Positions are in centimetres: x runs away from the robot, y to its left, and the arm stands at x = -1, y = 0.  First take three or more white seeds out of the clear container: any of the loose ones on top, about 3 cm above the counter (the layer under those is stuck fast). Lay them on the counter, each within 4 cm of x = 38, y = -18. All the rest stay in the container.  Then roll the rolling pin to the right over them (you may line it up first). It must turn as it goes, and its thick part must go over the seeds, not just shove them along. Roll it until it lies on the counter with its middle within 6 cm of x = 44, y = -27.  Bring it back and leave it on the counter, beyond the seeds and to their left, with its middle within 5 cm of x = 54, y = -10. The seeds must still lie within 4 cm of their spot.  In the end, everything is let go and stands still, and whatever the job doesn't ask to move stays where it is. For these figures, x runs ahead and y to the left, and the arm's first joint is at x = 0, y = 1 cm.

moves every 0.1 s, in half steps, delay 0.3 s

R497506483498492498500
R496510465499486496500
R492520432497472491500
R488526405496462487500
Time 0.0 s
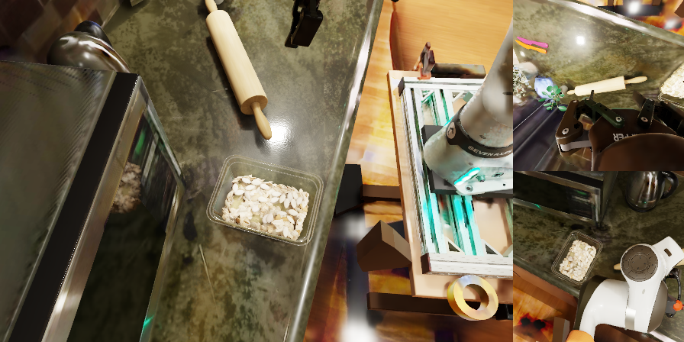C563 R514604372478595524495523403088e645521340

R485534380493452483460
R483538365491444480460
R482538359492442478460
R478536358492440478460
R476534358492440478460
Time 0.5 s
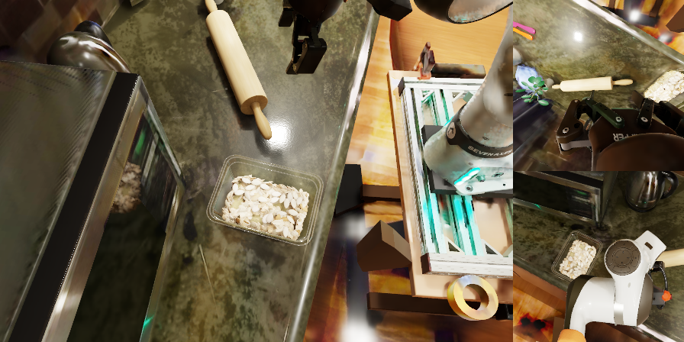C563 R512609359479596519515522404081e642519344

R474536357492440476467
R472536357492440476476
R470536357492440476485
R470538357492440476494
R472538359492440476500
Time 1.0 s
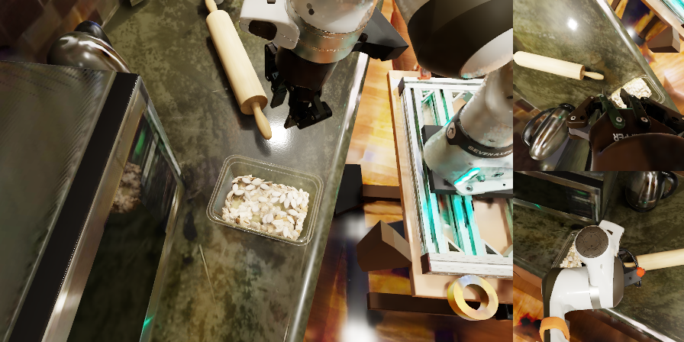C563 R510617332486599508551515415034e632516348

R474550380494452479500
R479560403495464483500
R482568438496478487500
R485570461495488493500
R486560477496494497500
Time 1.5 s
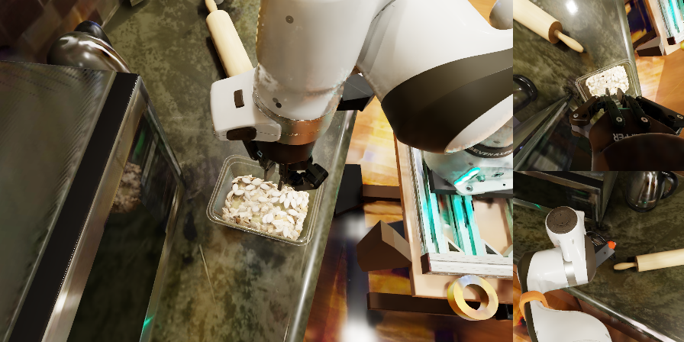C563 R507624310495600502577505436024e615513346

R488546486496496499500
R492526488
R495510491
R497500491
R497496491
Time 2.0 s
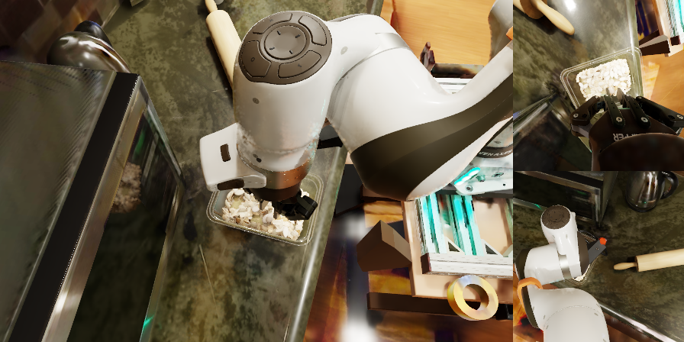C563 R505637303500600502582501442024e602514342

R497496491
R497496493
R497496493
R499496494
R499496494
R499496494
R499496494
R499496494
R499496494
R501496494
R501496496
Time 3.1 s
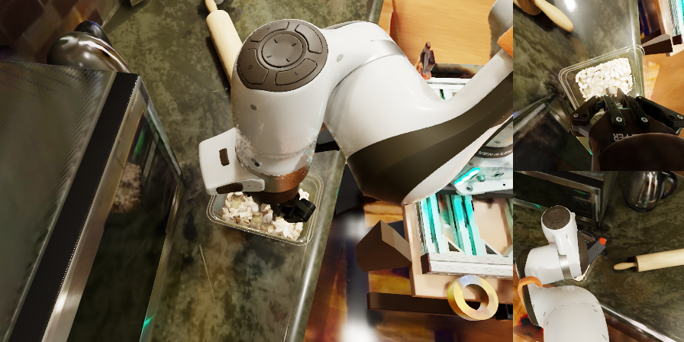C563 R505638303500600502582501443024e601514342

R500496498
hold
hold
hold
hold
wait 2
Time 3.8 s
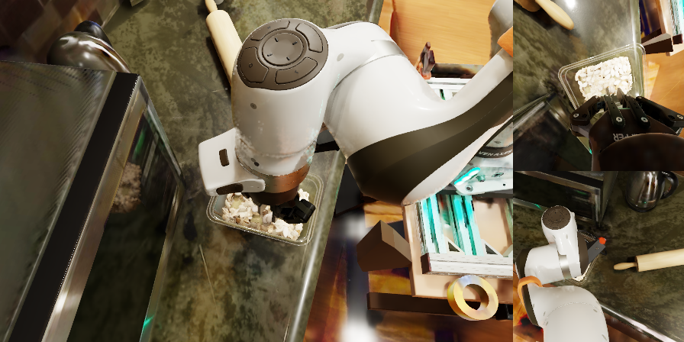C563 R505638302500600501583500444024e601514342

R500502500
R500508498
R498514498
R498520498
R499526496
R497530495
R497530495
R496530497
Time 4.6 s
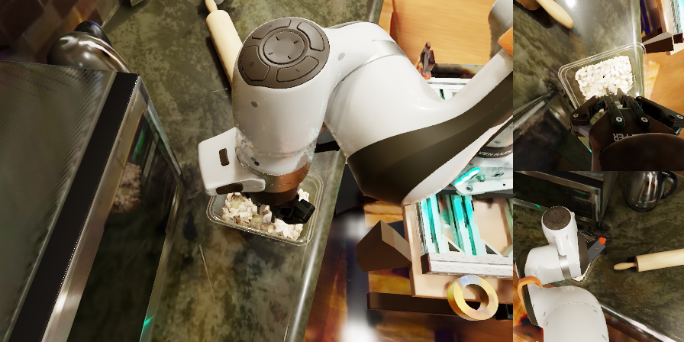C563 R504638302499600500583501444024e601514342

R498528498
R498528498
R500526498
R500526500
R500522500
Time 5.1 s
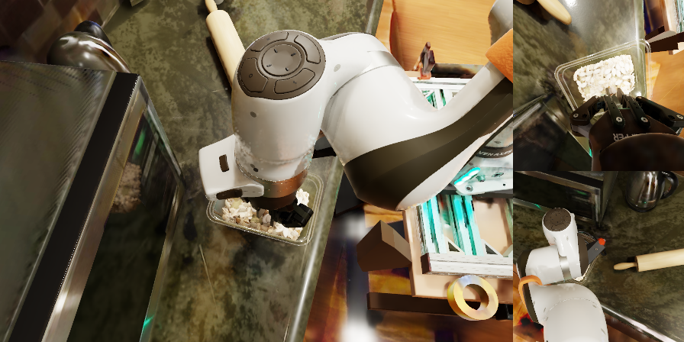C563 R504641301499600500583500444024e599514341

R500518500
R498516500
R498514500
R498512500
R500512500
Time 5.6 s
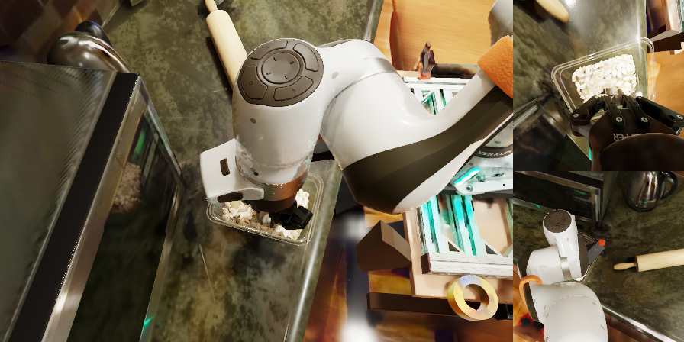C563 R504643301500600500583500444024e598515341

R500512500
R500512500
R500512500
R500512500
R500512500
R500512500
R500512500
R500508500500500498476
R500504500500500498476
R500504500500500498478
R500504502500502498488
R500496502500502498488
R500490502500502498488
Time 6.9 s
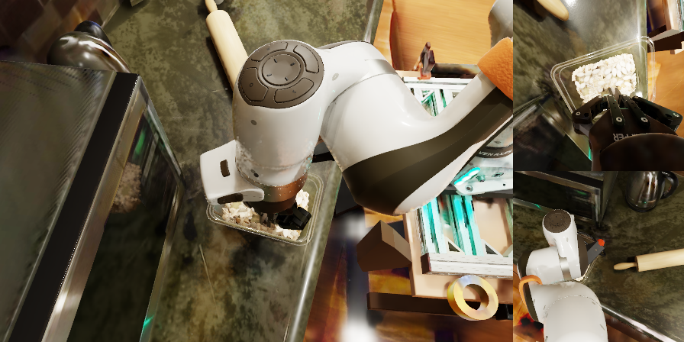C563 R504643301499600500583500444012e598515341

R500480502
R500468502
R500462502
R501456504
R503460505
R505464505
R507468505
R507472505
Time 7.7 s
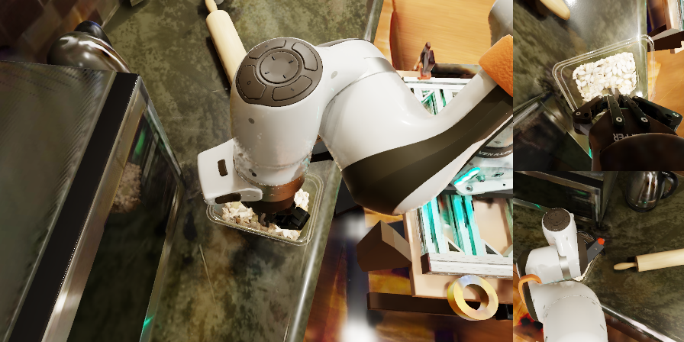C563 R503642300499600500583501444012e598515341

R507472505
R507472505
R507472505
R507472505
R507472505
R505474505
R503482505
R503492505
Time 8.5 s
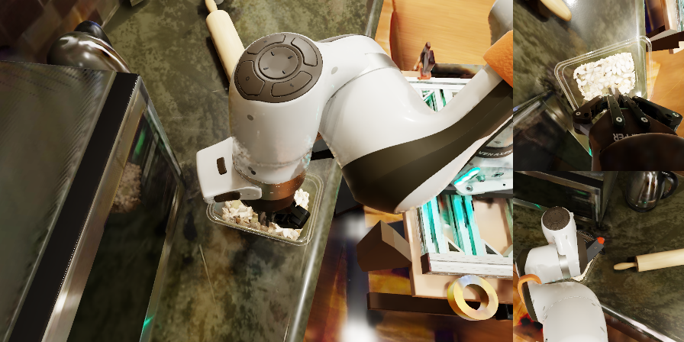C563 R503641300499600500583500444012e599515341

R501500504
R499506504
R500508502
R500508502
R500508502
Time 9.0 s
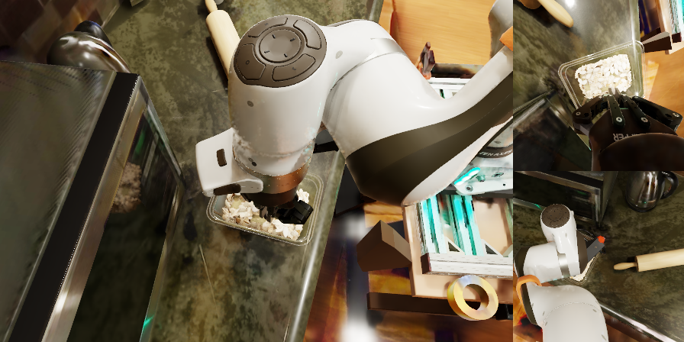C563 R504637301500600500582500443012e601514342

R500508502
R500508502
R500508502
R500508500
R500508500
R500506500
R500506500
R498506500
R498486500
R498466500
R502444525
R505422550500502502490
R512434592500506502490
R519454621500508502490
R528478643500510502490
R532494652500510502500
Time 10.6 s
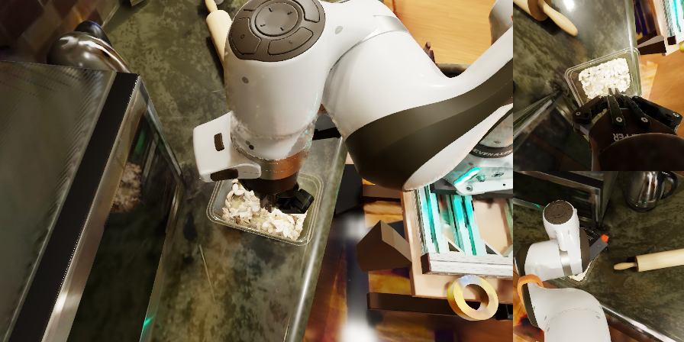C563 R504631305501600500581499442011e605514343

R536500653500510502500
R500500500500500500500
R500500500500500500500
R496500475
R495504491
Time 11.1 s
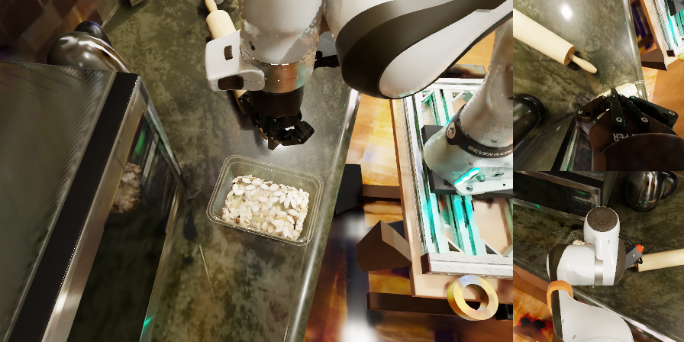C563 R507627330501600498575498434000e615513348

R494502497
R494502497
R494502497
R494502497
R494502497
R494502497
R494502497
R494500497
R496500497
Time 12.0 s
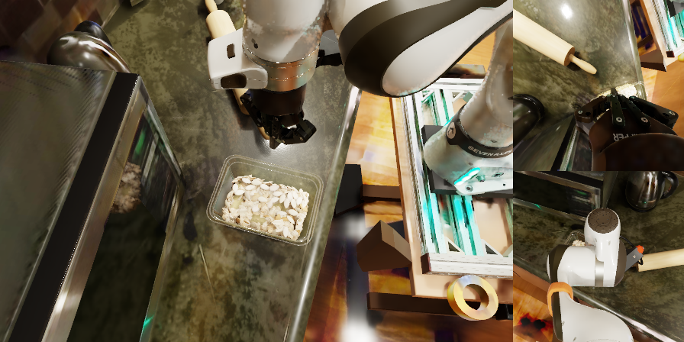C563 R508627328501600498576498435000e615513348

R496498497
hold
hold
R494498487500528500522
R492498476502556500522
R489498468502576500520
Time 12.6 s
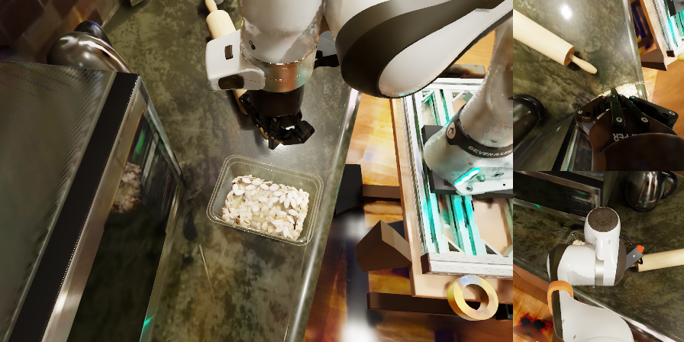C563 R507628328502600499575498434000e614513348

R489498461502584500511
R488498463502590500500
R485498467502592500500
R485500471502592500500
R485502471502592500500
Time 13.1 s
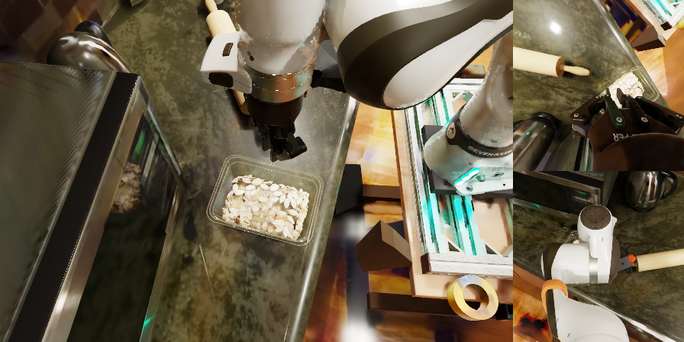C563 R506627324501600499550498414022e614513347

R485512471502580500500
R485520471502568500500
R488544478502544500500
R486564485502524502500
R487568494500512502500
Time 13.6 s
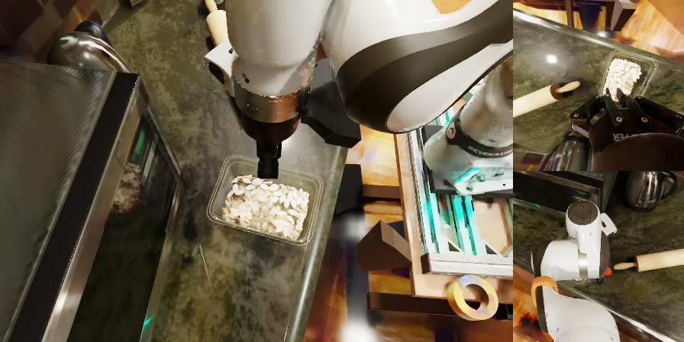C563 R504627317501600500490500401022e610513344

R491566503
R495546507
R497526506
R499510506
R499502504
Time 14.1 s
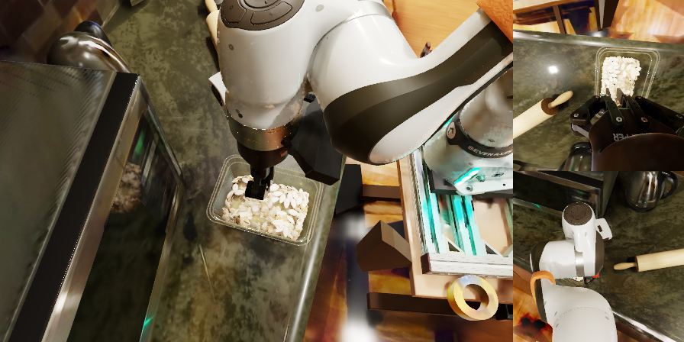C563 R503636314502600499475500403022e604514342

R499502504503500507500
R499502504
R501502506
R501502508
R501502508
R501502508
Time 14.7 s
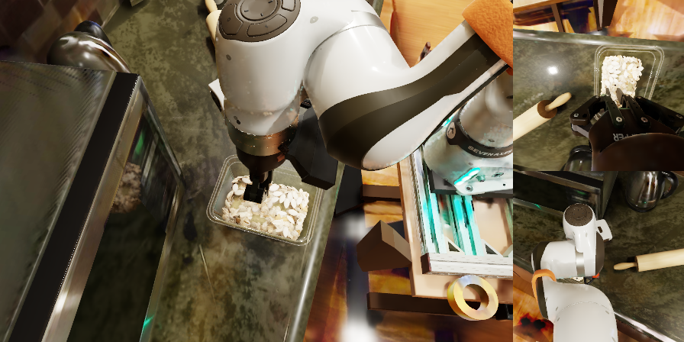C563 R503639314502600499474500403022e601514342

R501502508
R501502508
R501502508
R503502509
R505500509
R503498509
R503494507
R501494504
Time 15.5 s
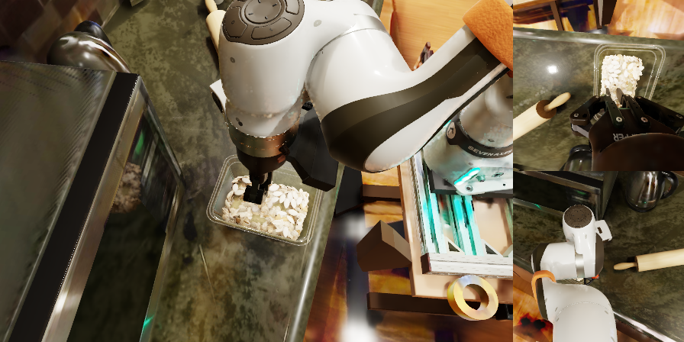C563 R502639314501600499474500403022e601514342

R501494504
R502496502
R502496502
R502496502
R502496502
R502496502
R502496502
hold
R502498502e502500500
R504500503e502500500
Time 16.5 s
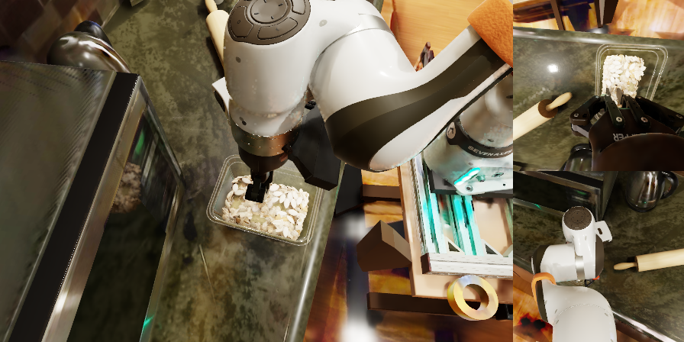C563 R503639314500600500475500403022e602514342

R504502503e502500500
R504502503e500500500
hold
hold
hold
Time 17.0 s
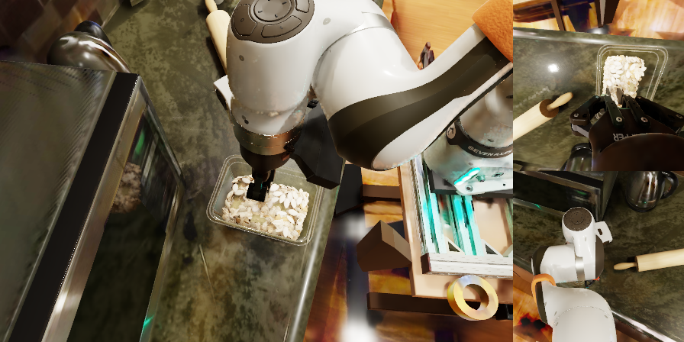C563 R503639315499600501475500403022e603514342

hold
R498504502498490500500
R497510504498480498500
R497514506498472498500
R497518506498468500500
R495520505498472500500
R493522505498478500500
R493522505498486498500
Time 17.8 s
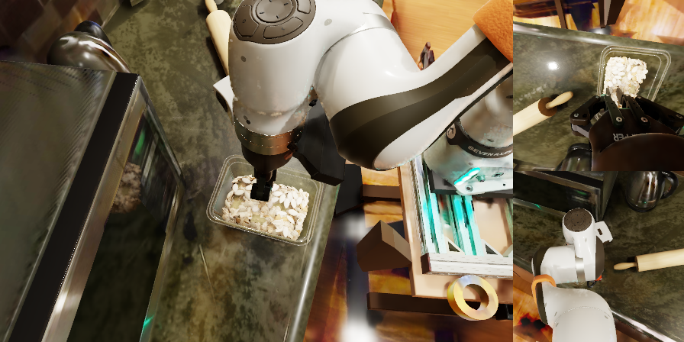C563 R504639315500600501482501402022e603514342

R491522505498490498500
R491522503498492498500
R489524502498494498500
R489520502498494500500
R491516503498494500500
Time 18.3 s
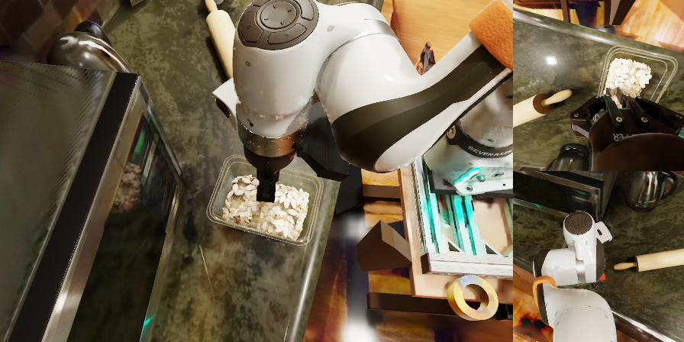C563 R504641315499600501490501401022e603514342

R491514503
R491510503
R491510503498494498500
R493510503498494498500
R493510503498494498500
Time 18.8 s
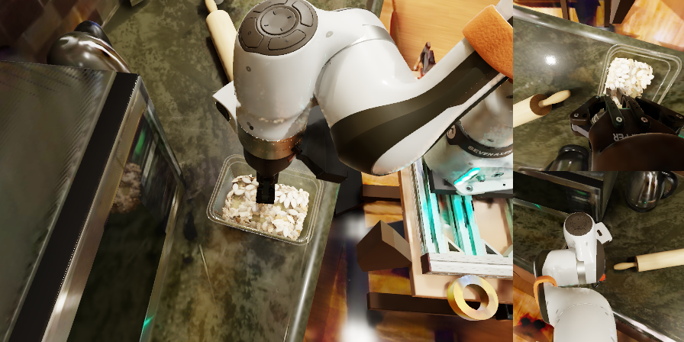C563 R504643315499600501490500401022e602514342

R493510503498494498500
R493510503498494498500
R493510503498494498500
R491510503
R492506501
R494506497
R497506495
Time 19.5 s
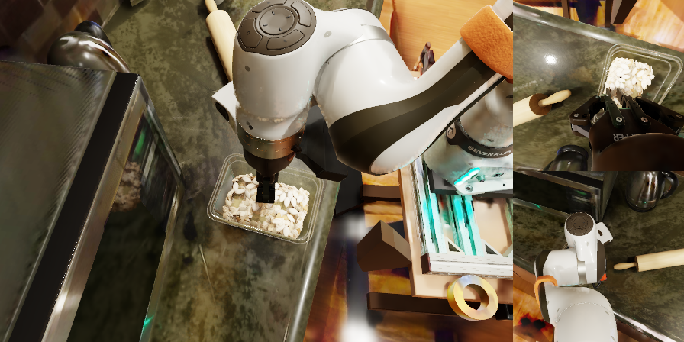C563 R504643316499600500492500400022e601514342

R497506495
R497506495
R497506495
R497506495
R497506493
R499506494
R499506494
R501506494
R503506494
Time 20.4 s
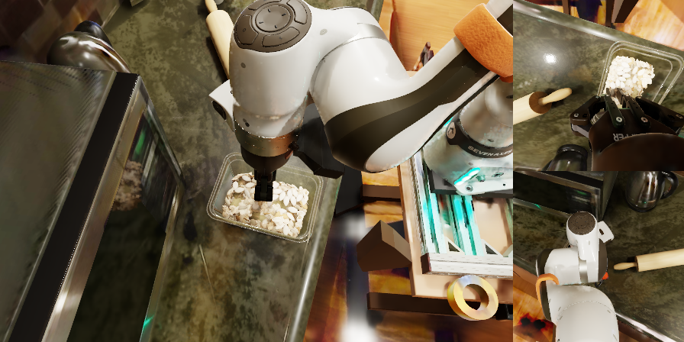C563 R503643317499600500493500400022e601514342

R503506494
R503504494500500498477
R503504494500500498477
R503504494500500498480
R505504495500500498490
R505498495500500498491
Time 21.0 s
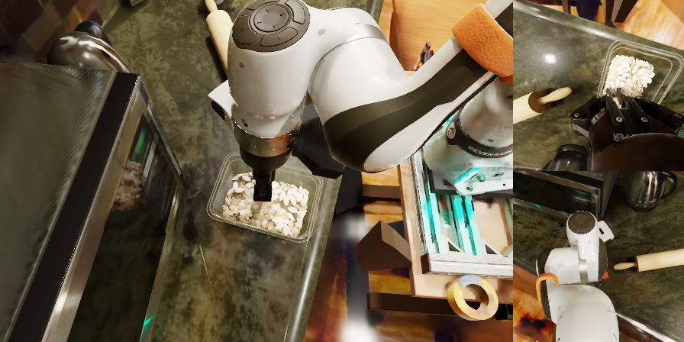C563 R503643316499600500493500400015e600514342

R505492495500500498491
R505480495500500498491
R505470495
R505464497
R505458497
R507462497
R508466499
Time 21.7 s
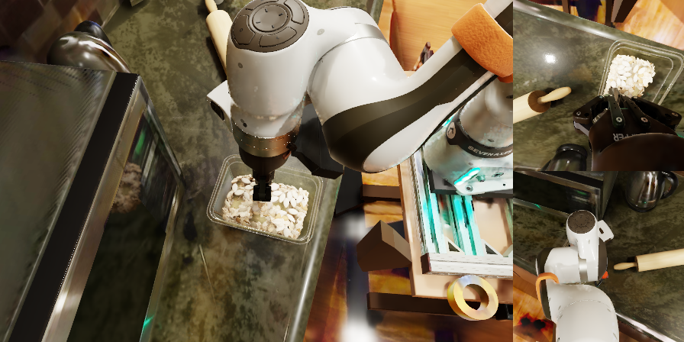C563 R502643316499600500493500400009e600514342

R512472500
R512474500
R513476498
R513476498
R513476498
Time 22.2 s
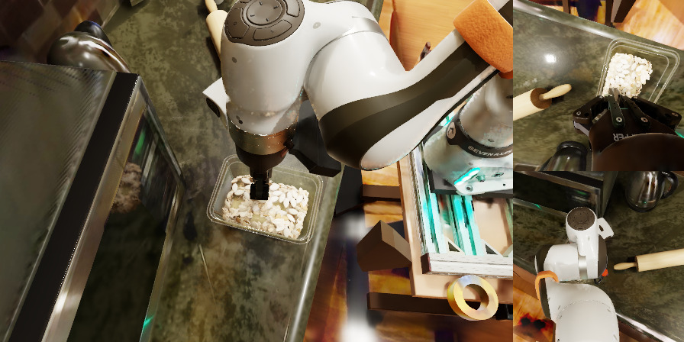C563 R501641316500600500493500400009e600514342

R512476500
R512476500
R510476500
R508480499
R508484499
R508486499
R508486499
R508486499
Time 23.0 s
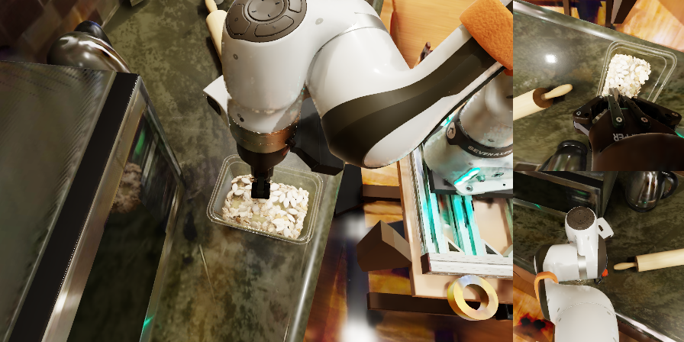C563 R502640316500600500493500400009e602514342

R509486497
R509486497
R507488497
R504492499
R504496499
R504498499
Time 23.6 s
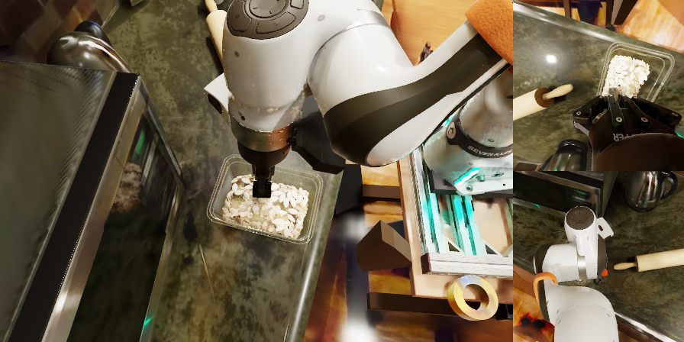C563 R502639316500600501493501400009e603514342

R504498499
R504498499
R504498499
R504498499
R502498498
R502498498
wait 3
R502480500
R502458500
R507438530
R508424558500502502491
R515442602
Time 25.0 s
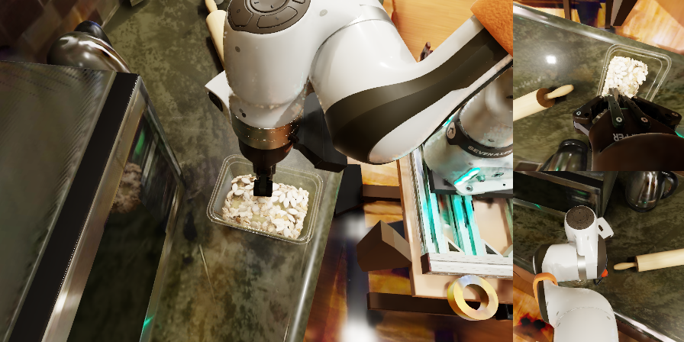C563 R503637316500600500493500400009e604514343

R521464634500506502491
R530488653500506500491
R534502662502506500491
R534506662
R532504664504504501491
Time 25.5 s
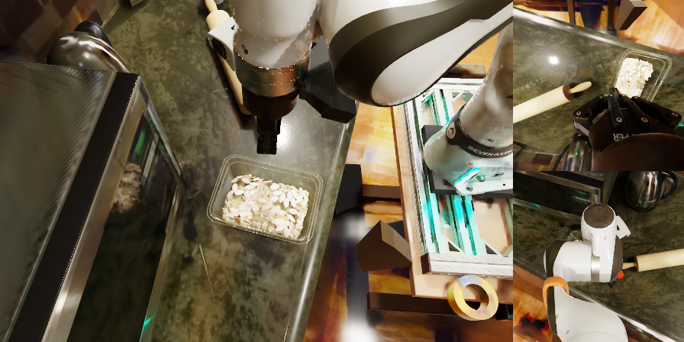C563 R505627330500600499491499400009e614513345

R532502666506504501491
R532502666506504501491
R532502666508504501491
R532502666508504501491
R530502666508504499491
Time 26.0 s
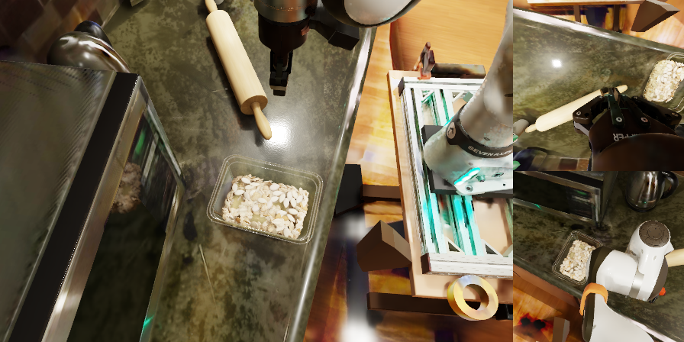C563 R511627359500600497486497401009e620513348

R527502667508504499491
R516526651508502499491
R506554637508502499491
R489586598511502498491
R479610563511500496491
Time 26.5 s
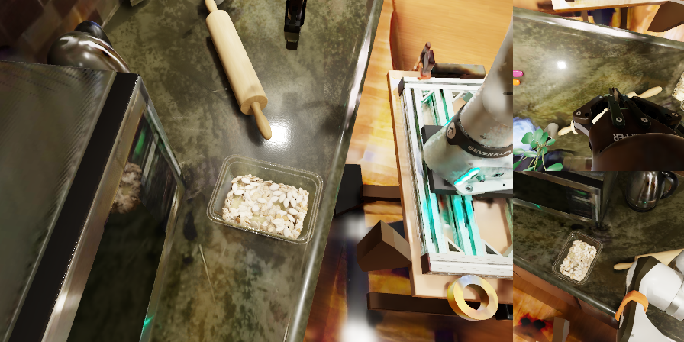C563 R517627385500600496483496402009e621514350

R473608536509500495491
R476598522509498497491
R477574516506498499491
R478554512
R480534511
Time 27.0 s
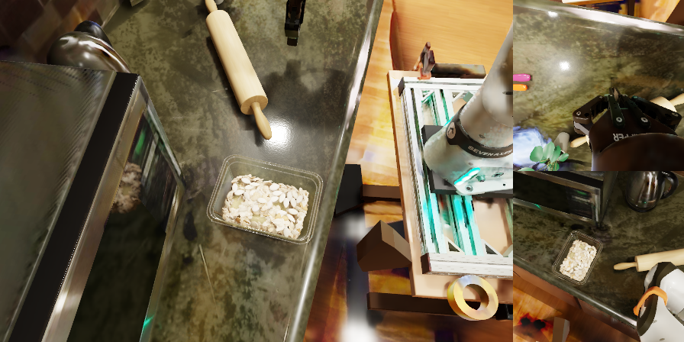C563 R519640400500600498481498402009e610513354

R482520511
R484512509
R484508509
R484508509
R484508509
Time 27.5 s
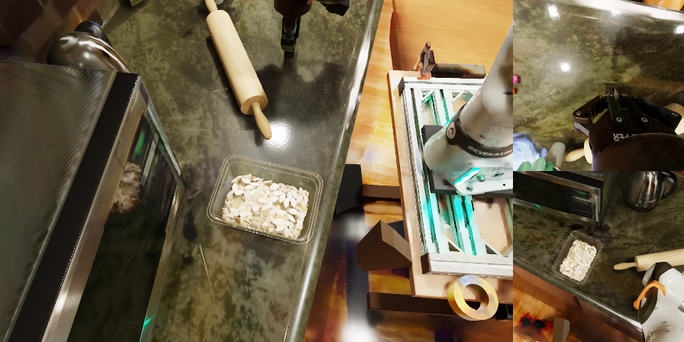C563 R518648401502600498481499402009e602514355

R484508509
R486508508
R491508505
R493504503
R493502503
R493500503
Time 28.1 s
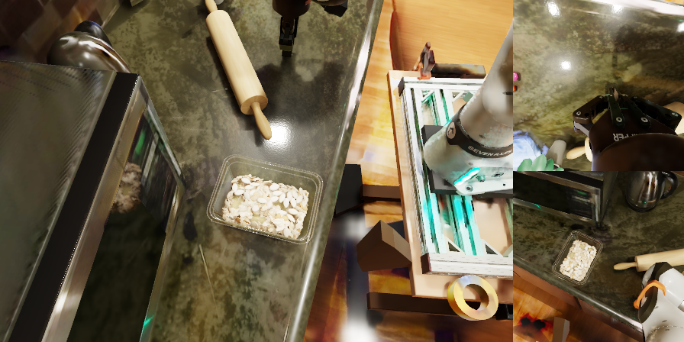C563 R517649401500600500482500402009e602514355

R495500503
R496500501
R496500501
R496500501
R496500501
R496500501
R495500503
R495500503
R497500504
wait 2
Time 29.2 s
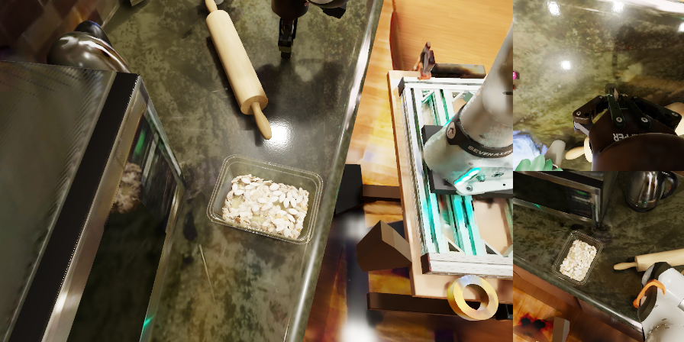C563 R516649401500600500482500402009e601514356

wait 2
R502498502500502500514
R502498502500502500513
R502498502500500500513
R502498500500500500505
R502478500
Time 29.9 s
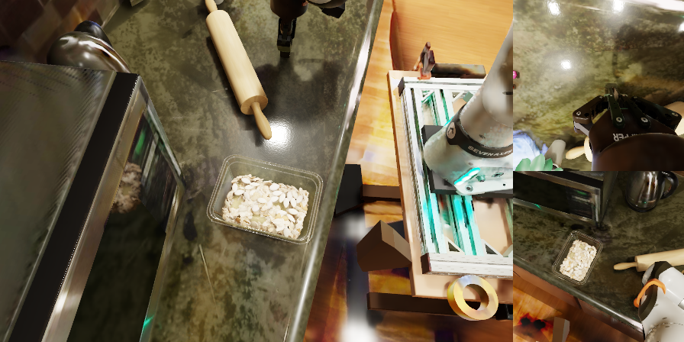C563 R516649402500600500482500402013e600514356

R502458500
R502418498
R509384494
R507372459500492498500
R505376426502482498500
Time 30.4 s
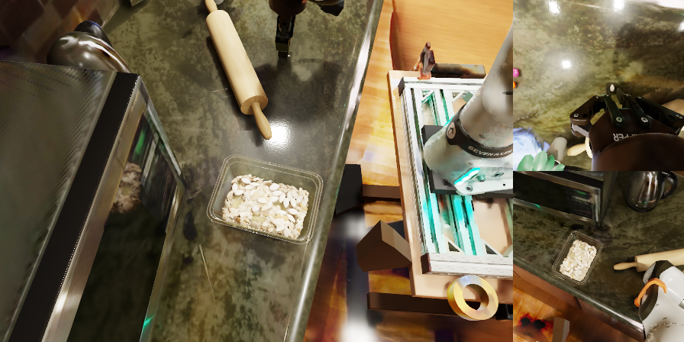C563 R515648402500600500482500402022e600514356

R502414387502468498500
R500450362505460497500
R498478349505452497500
R501496346503448494500
R502498348503448496500
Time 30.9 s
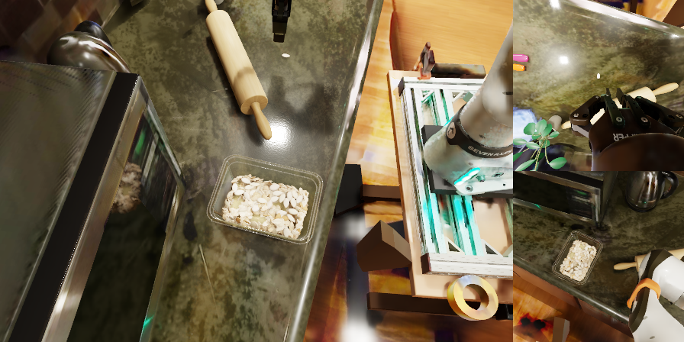C563 R511628392498600498492498400022e613513351

R500496350503448496500
R498494349500448498500
R498492349500448498500
R494492351500448498500
R489490352500448498500
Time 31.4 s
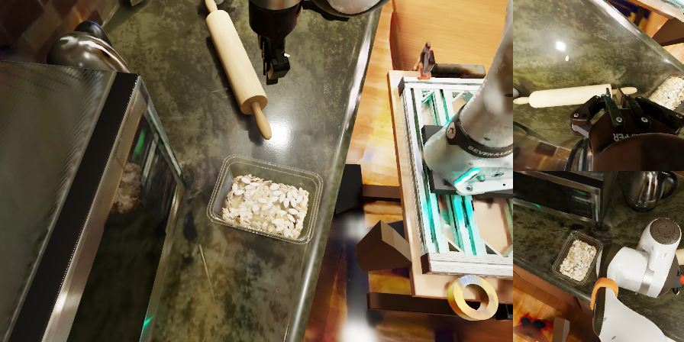C563 R506627362499600500524500403022e615513349

R483490353498448498500
R477494352499448496500
R475498355501448496500
R472502357501450496500
R476526380501460494500
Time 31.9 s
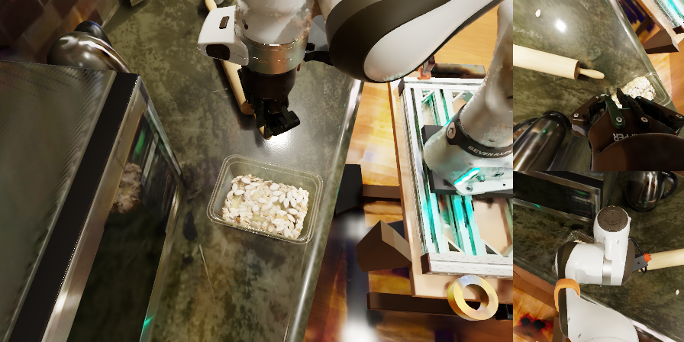C563 R503626332498600500555501417022e613513347

R480548403501470494500
R484570442501482496500
R487582469500492498500
R492572490
R496558499
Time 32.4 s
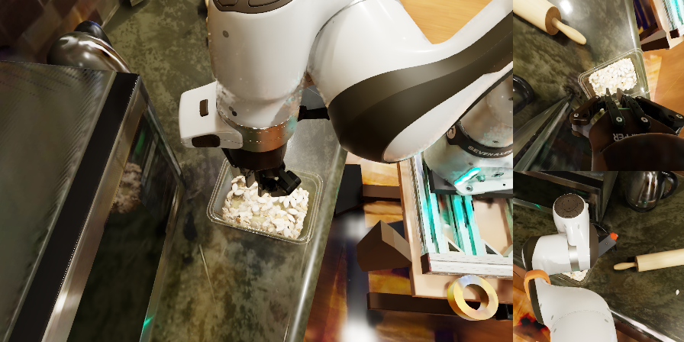C563 R500628309499600500575501434022e605514344

R500534502
R504514503
R503502505
R505496505
R505496505
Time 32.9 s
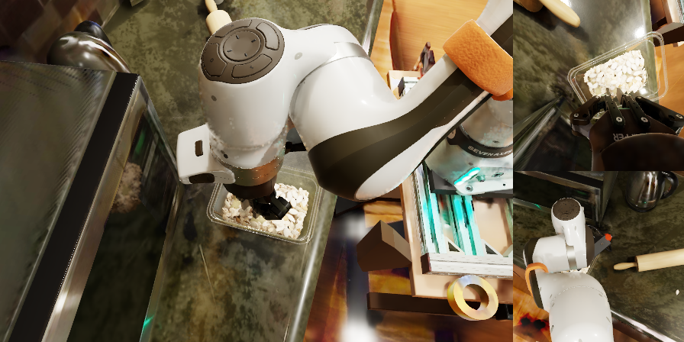C563 R498641305501600499577499436022e594515341

R505496505
R505496505
R505496505
R505496505
R507496505
R507496505
R505496507
R503496507
R503496509
R503498509
R504500511
